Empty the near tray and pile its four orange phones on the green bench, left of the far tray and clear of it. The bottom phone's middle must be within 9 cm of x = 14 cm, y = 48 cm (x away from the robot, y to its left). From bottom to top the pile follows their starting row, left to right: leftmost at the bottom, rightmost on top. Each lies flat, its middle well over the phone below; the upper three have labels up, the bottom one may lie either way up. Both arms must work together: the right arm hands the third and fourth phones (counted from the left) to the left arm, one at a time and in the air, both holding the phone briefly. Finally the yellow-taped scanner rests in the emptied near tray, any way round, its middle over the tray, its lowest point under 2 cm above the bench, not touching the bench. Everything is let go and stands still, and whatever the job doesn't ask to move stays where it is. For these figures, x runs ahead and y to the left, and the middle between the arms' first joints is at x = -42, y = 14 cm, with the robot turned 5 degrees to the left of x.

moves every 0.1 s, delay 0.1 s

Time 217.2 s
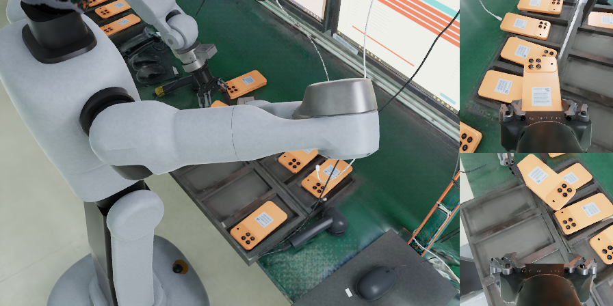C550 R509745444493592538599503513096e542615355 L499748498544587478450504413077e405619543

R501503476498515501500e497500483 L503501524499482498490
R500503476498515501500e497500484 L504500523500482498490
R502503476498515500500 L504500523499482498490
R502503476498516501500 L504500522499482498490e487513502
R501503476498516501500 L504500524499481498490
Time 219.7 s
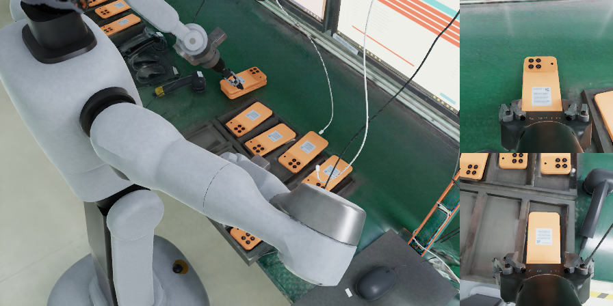C550 R518755401521595521569501428091e530629317 L509761550549582530552500415077e404640545

R500504494499502500500 L502505503500499500490
R500503495 L501504503
R500502497e497502496 L501502501
R499501498e497502496
hold
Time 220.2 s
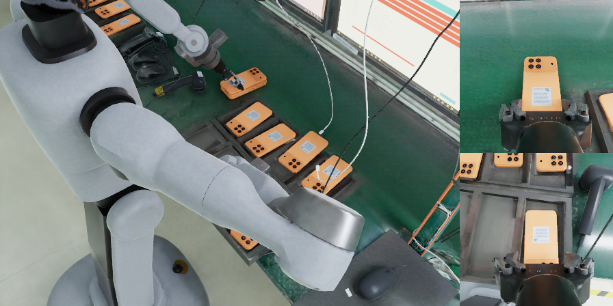C550 R518756399522595520568500427091e529630316 L509762551548582530553500415077e405641545

hold
hold
R500508499 L500500500501500500518
R500516499500500499500 L500500500500500500518
R500518499 L500500500500500500516
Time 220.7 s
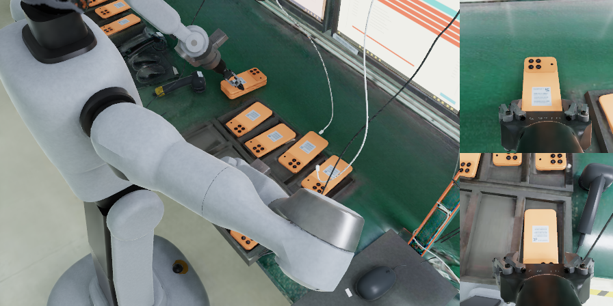C550 R518757399522595520568500426091e530631317 L510762551549582531553500415083e405641545

R499516499 L499501500500500500506
R500512500
R500510501
R500505501500500500460
R500502501500500500460
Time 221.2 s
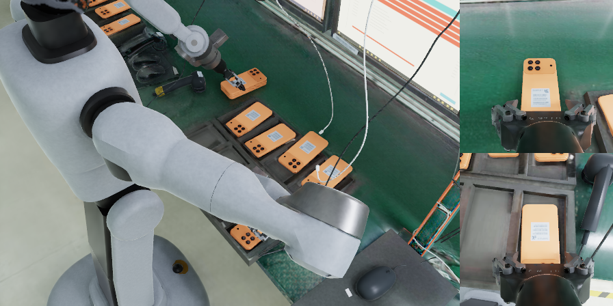C550 R518764399523595520567499426086e533634322 L510762551549582531553500415093e405641545

R500500501500500500460
R501500500500500499460
R501500500500500499460e498503497
R500500500500500500460
R500489500 L500487500
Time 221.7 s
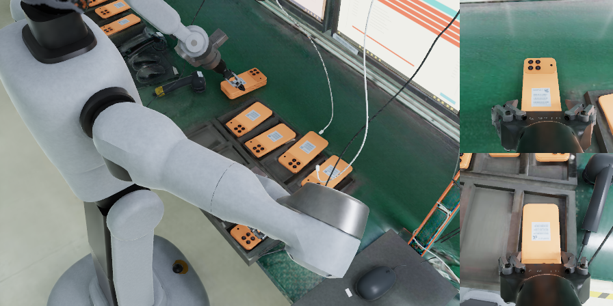C550 R518764399523595520568499426077e533634321 L510762551549582531553500415093e404640545

R501478500 L500475500
R502460511 L496458490
R504449520 L491449478
R505464519e490496487 L495466480e477495500
R503485510e494503492 L501487488e490503500
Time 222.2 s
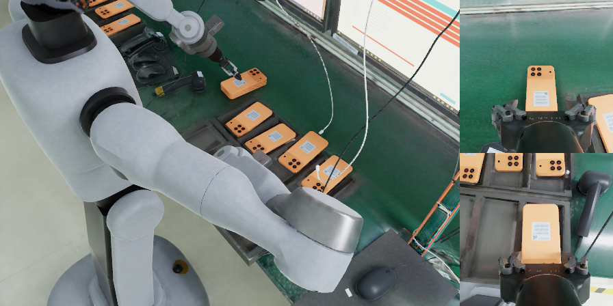C550 R519748403523595520568499426077e528630315 L507745547549581531553500415093e397635545

L499500497
hold
L501499499
hold
hold
hold
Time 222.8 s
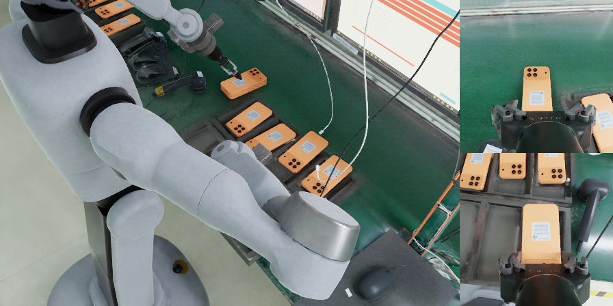C550 R519748403523595520567499426077e528630314 L506745547549582531553500415093e394635545

hold
R499500505500496500490 L500499494500504501500
R498500510501493500490 L499498489500507501500
R496501520502488499490 L497496480500513501500
R494501527502484499490 L493497472500517502500
R491501530503481500490 L493496468500519502500
R493501530503481500490e511501519 L494496466500520502500
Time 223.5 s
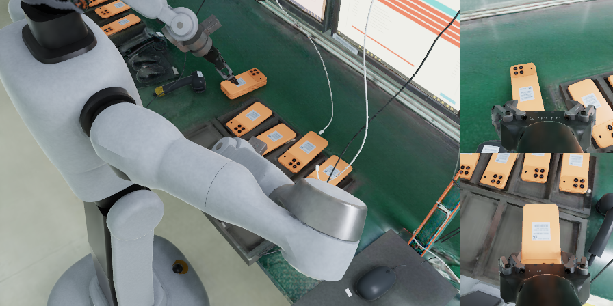C550 R516748412518594527581501441077e532629320 L505744538552583521534502406093e391634545

R493502529502481500490e512502520 L493496467500519502500
R493501532503481499490 L493496467500519502500e490499499
R493501531503481499490 L493496468500520502500e492498499
R493501530502481500490 L494495468500519502500
R494501531502481500490 L494495468500519502505
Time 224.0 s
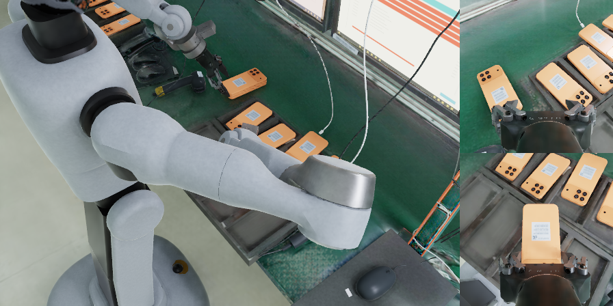C550 R512748427507593536596503473077e538628331 L502742521553585502499503400093e387632545

R495501532503481499490 L493495467500520502505
R495501531503481499490 L493496468500520502500
R494501531503481499490 L494496468500519502500
R494501531503482499490 L493496468500519502500e516482500
R494501531503482499490e507488540 L493495467500520502500e519479499
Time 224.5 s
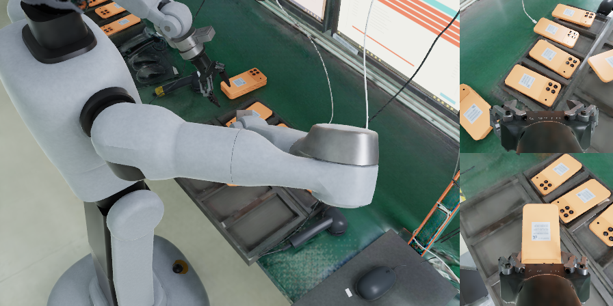C550 R508749443494591542600503507077e543626346 L499739504548586484464503407098e389629545

R494501531503481499490e505487542 L493496469501520502500
R496500531503481499490 L493496469501519502500
R496501532503481499490 L493496468500519502500
R496500533503481499490 L494495468500520502500
R497500527502486499490 L495501470500519502500e533482495
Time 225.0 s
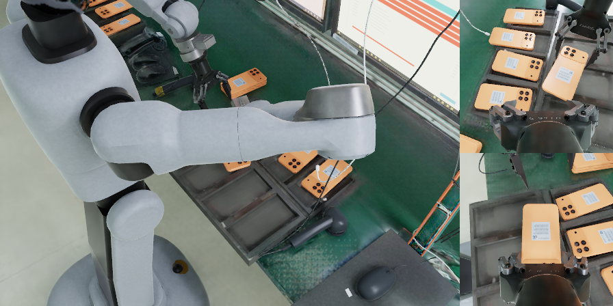C550 R503749458480588542591501541077e545622364 L496737488537588469433502426098e399621544

R499501520501490499490 L498506473501517502500e537485494
R499501510501495500490 L498507487501510502500
R501500505 L502511493500505501500
L504515495500504500500
L503516493500504501500
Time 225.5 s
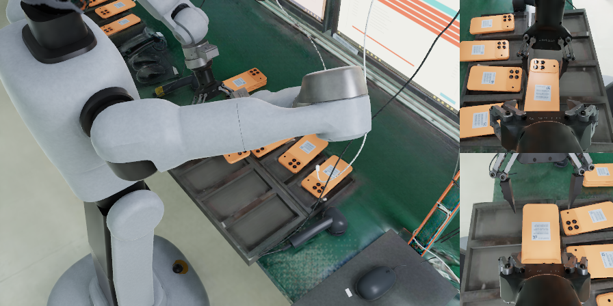C550 R502749464475588541585500552077e545621372 L495740477527589463419500442098e411617542

L504513496500503501500e518500496
L504510497500503500500
L502508499
L501507499
L501507498501501500500
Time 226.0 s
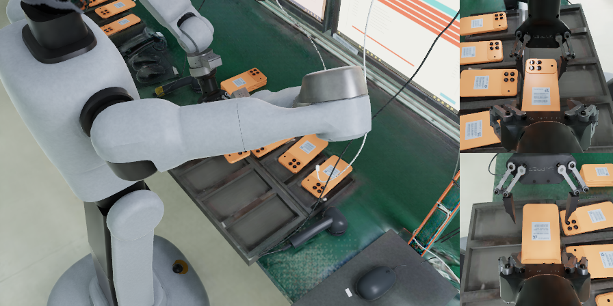C550 R502749464475588541585500552077e545621372 L496746475525589461416500446098e419619541

L502507498500502500500
L502506499
L502505500500501501500
L501503500
hold
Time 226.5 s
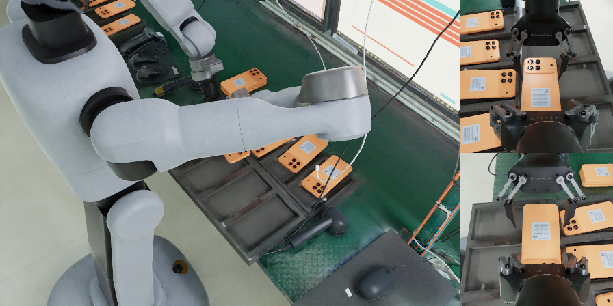C550 R502749464475588541585500552077e545621372 L497748474523589461415500448098e421620540

hold
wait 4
L499500501501500500492
L499500503501500501492
L499500502500500501460
L500500502500500500460
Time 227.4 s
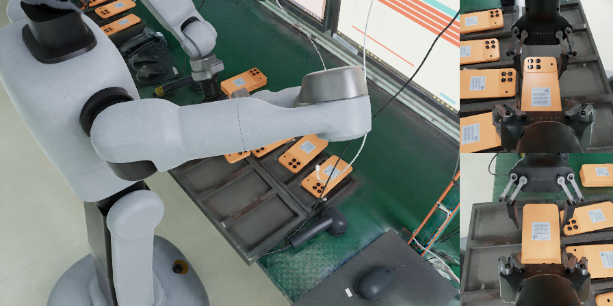C550 R502749464475588541585500552077e545621372 L497748474523589461415499448082e422620540

L500500502500500500460
L499500501500500500460
L500500501501500500460
L500500501501500500460
hold
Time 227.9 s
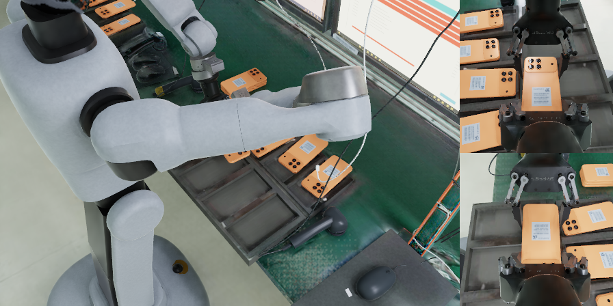C550 R502749464475588541585500552077e545621372 L497748474523589461415499448077e422620540

hold
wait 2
R500500499500500500520
R499500499500500500520
R500500499500500500518
R500500500500500500506 L501498498
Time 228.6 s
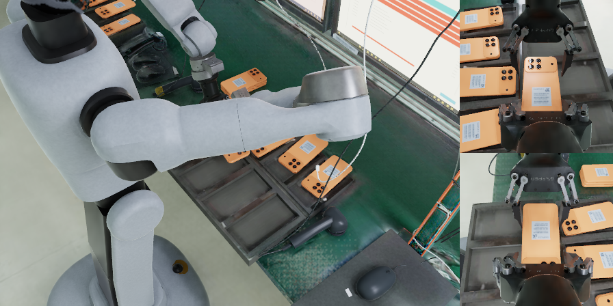C550 R502749464475588541585500552092e545621372 L496749475522590462415500448077e422619540

L501498499
L501499499
hold
R505489491 L497499506
R510478482 L493499513
R509483486 L495500515500496500490
R504493493500502499500 L499501512500493500490
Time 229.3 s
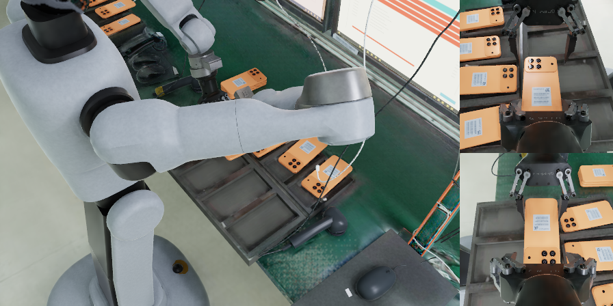C550 R505744461475588541586500552096e544618367 L495748478523590462415500448077e419619541

R502498490501505500500 L501500516499488499490
R504497487502507500500 L502500522499484498490
R505496482502510501500 L502501525500481498490
R505495480502511501500 L502500523500481499490
R505495478502511501500 L503499522499482499490
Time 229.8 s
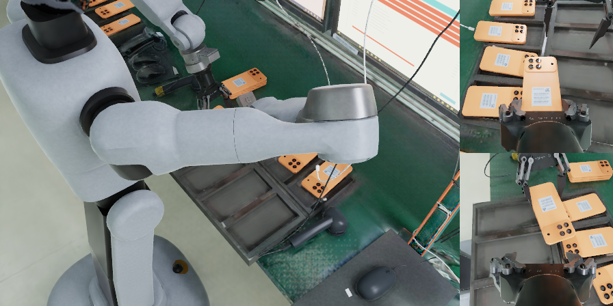C550 R508742453482587547592498539096e543618354 L497748490536589471434502425077e407622544

R505495479502511500500e493508460 L504499524499482498490
R506495479503512500500e491509459 L503500525499481498490
R504495479503511501500 L503500524500481498490
R504496478502511501500 L503499523500482498490
R506495480503512500500 L503499523499482498490
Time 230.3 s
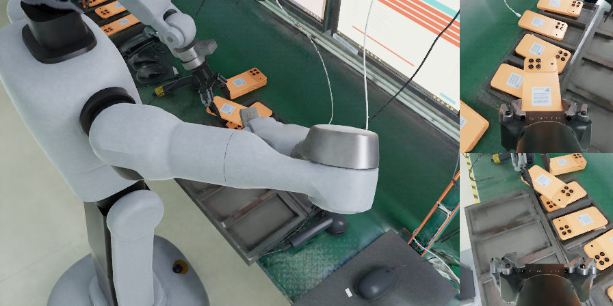C550 R511740444491585552598497522096e539621337 L499747502546587483460503408077e398626545

R505495479503512501500 L503499525499482498490
R505495479503511501500 L504499525500482498490
R507495480503511500500 L504499524500481498490
R506495480503512500500 L504499523499481498490
R505495480502512501500 L504499524499482498490
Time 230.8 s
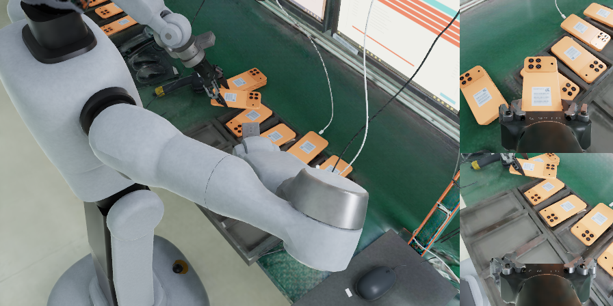C550 R515738433502582557600497501096e529625318 L501747515553585499493503400077e393629545

R505495480502511501500 L504499526500482498490
R507494481503511500500e464520459 L505501530500481498490
R507495480503512500500e458525458 L506503532500481498490
R506495481503512501500 L508505535500482498490
R506495482503511501500 L509506536500483498490
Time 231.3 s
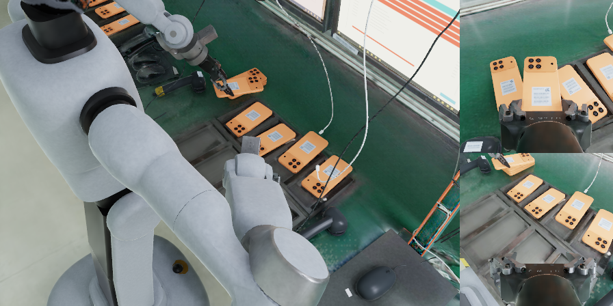C550 R519736421515580558598498479096e511635298 L504747530553583518530501405077e394633545

R504496488502507500500 L506505528501489499490
R504496489502507500500 L507507527501490499490
R504496488502508500500 L508508529500488499490e507513500
R504497488502508500500 L507508531500488499490e506513500
R503497490502506500500 L505511523500492499490
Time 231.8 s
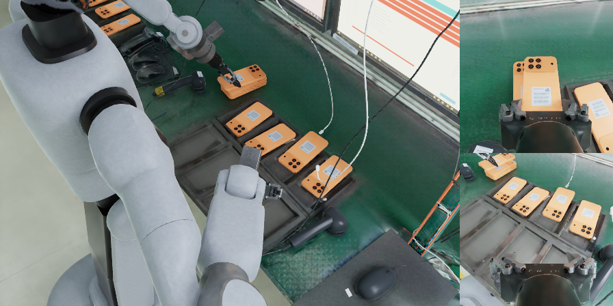C550 R521735415522578559594498467096e495642288 L507750543550582528547501412077e398636545

R502498492501504500500e487497494 L503514515500497500490
R501499494501503501500e494493497 L501515509500499500490
R500499495501503501500 L501512509
R501499496 L500511507501499500490
R501499497500502500500 L500508506
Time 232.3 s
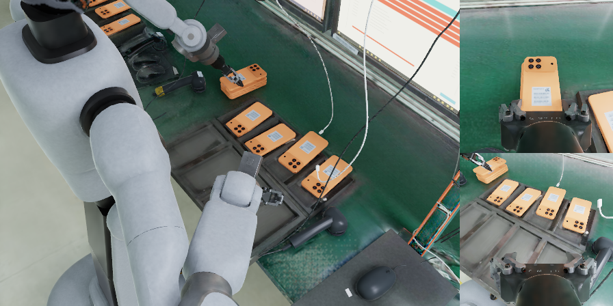C550 R522734411526577558591500460096e487643285 L509756549549581530552500415077e401639545

R501499497e501494500 L499507505
R500499497500502500500e501493500 L500507505500499501490
R500500498 L500507505
R499500498 L500506504
R500500499501501500500 L500504504e498506500
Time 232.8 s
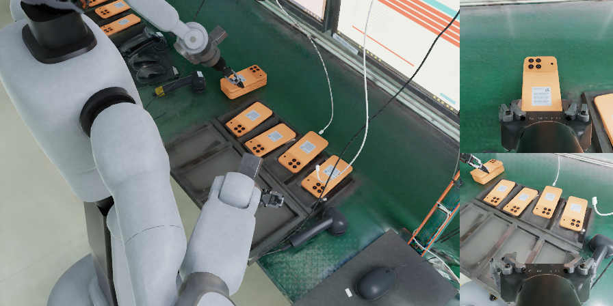C550 R523734410527577558591499458096e486642285 L509759550549582531553500415077e403640545

L500503502e498505500
L499501502
L499500503
L499500503
L500500502
hold
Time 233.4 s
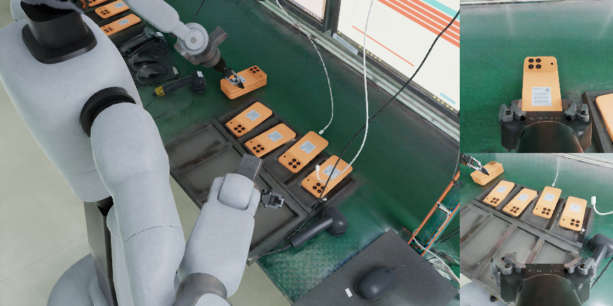C550 R523734410528577558590500457096e485642284 L509760551548582531553500415077e402642545

hold
hold
hold
L500500500500500500518
L500500500500500500518
L500500500500500500516
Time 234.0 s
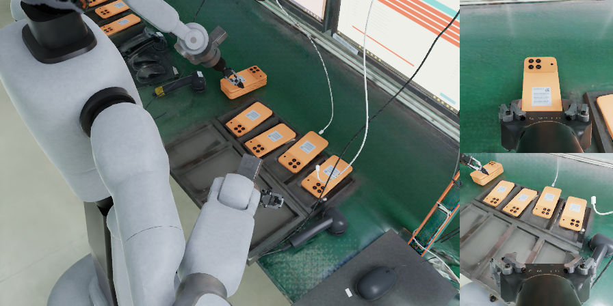C550 R523734410528577558590500457096e485642284 L509760551548582531553500415083e402642545

L499501500500500500506
hold
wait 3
L499488500
L499476500
L487465498499503501500
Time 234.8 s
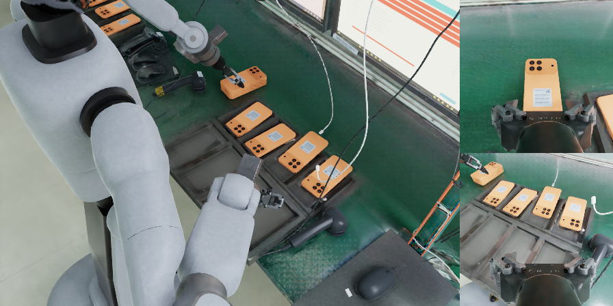C550 R523734410528577558590500457096e485642284 L509757552548582531553501415093e400641545

L473462495498506503500
L465474497498507504491
L466487494497508503491e456499494
L466495495497507504493e461502493
L467496496498506504487
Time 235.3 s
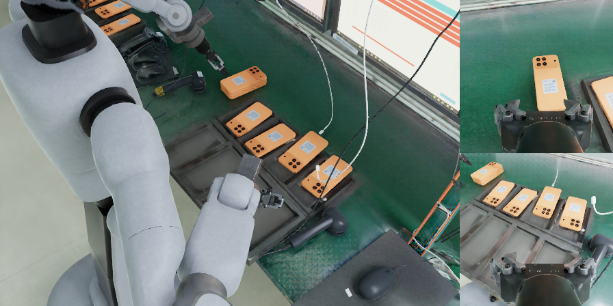C550 R523734410528577558590500457096e485642284 L494745551546586524544501410086e381635544

L469495495498507503489
L466498496497507504492
L465500497498506504489
L466501497498506503491
L468503496498505503493
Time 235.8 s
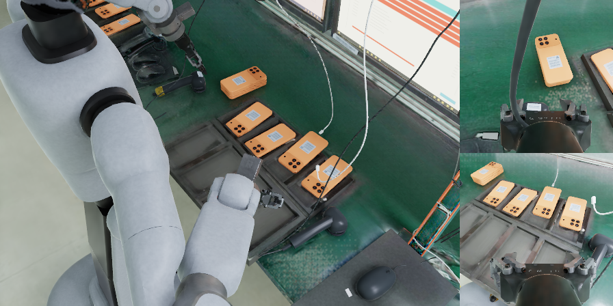C550 R523734410528577558590500457096e485642284 L477744551542589516533501406071e365635539

L481501498499503502500
L487504497
L487507498
L485510497
L489508497
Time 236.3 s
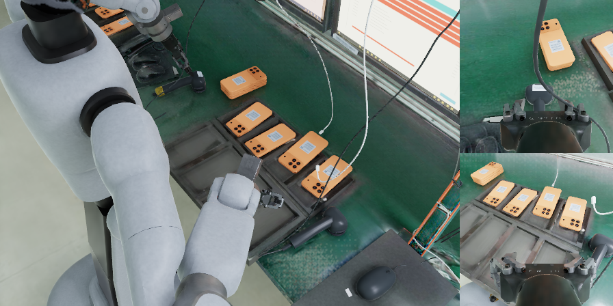C550 R523734410528577558590500457096e485642284 L467747551540590513530501404066e356636535

L491506497
L493505498
L494504498
L494504498
L494504498
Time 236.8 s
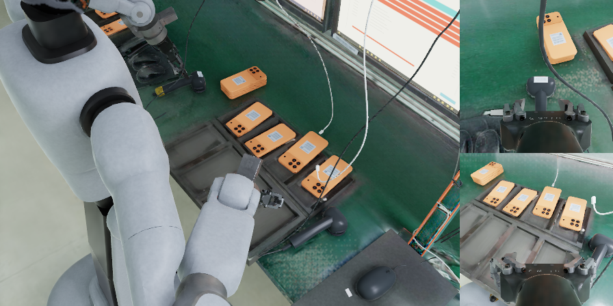C550 R523734410528577558590500457096e485642284 L463749550540590513530501404066e353636534

L494504497
L496503498
L498502498
hold
hold
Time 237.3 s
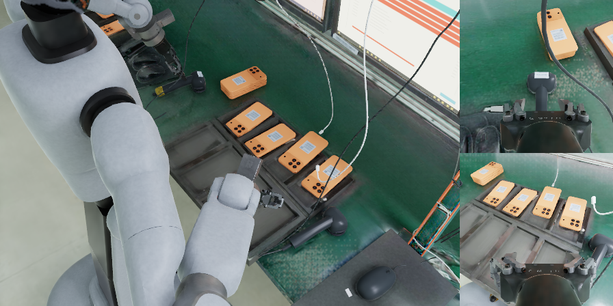C550 R523734410528577558590500457096e485642284 L461751550540591513530501404066e353637534

hold
L500510498499501500500
L501520498
L499524500
L498522501
L498517502
L499513502
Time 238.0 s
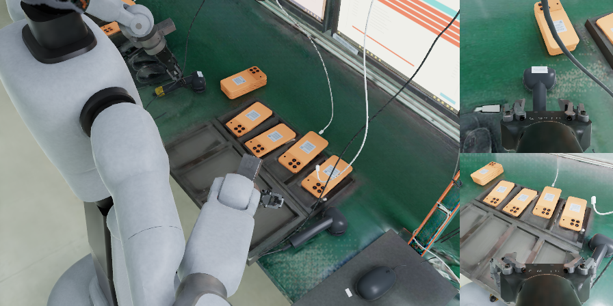C550 R523734410528577558590500457096e485642284 L461759549541590512529499404066e357637536

L500506502501500500460
L500503501500500500460
L500501501500500500460
L500500501500500500463
L500500500500500500472
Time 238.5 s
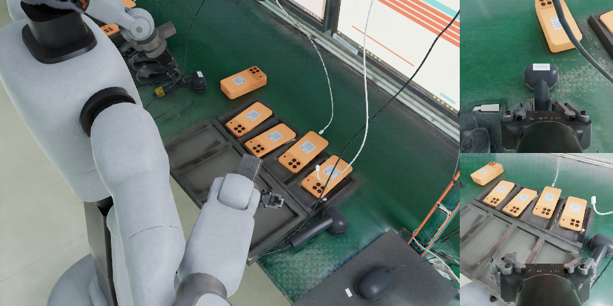C550 R523734410528577558590500457096e485642284 L461762549541590512529500404029e358637537

L500500500500500500472
L500500500500500500472
L500489500
L500478500
L508460494
L513449487
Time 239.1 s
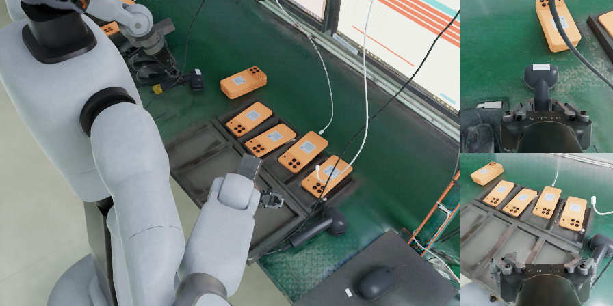C550 R523734410528577558590500457096e485642284 L460757549539591512529500404029e355637535

L512465489
L508486495
hold
hold
L503499491500499500490
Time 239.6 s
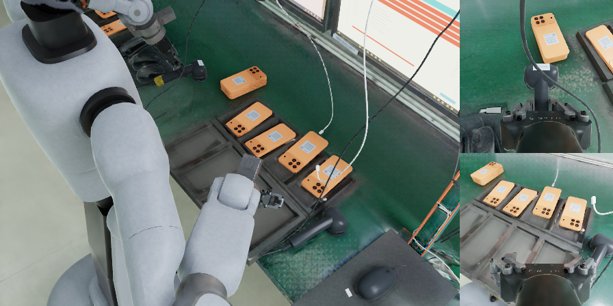C550 R523734410528577558590500457096e485642284 L463746546541591512529500404029e351637533

L505499482500497500490
L508500469500496500490
L509500463500496500490
L510500459499496500490
L507499473
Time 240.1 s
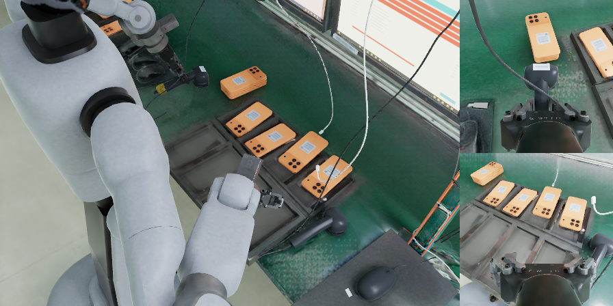C550 R523734410528577558590500457096e485642284 L465746535539591516536500407029e356636535

L506500473500498500490
L507500470501495500490
L509500458499496500490
L506500472
L506500473500497500490
